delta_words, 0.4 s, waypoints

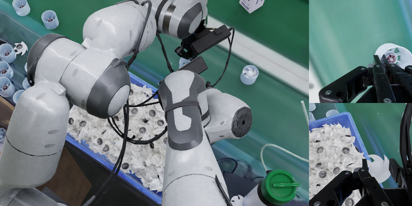R 37 1019 508, -44 67 59, 81 1 59, 39. L 131 1154 678, 10 98 -15, -83 0 -55, 6. Camera 1220, 0 91 41, 100 0 0

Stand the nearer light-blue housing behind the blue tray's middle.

R right 24 down 11 away 4 cw 4 close 38 L right 2 down 13 away 2 cw 1 close 6
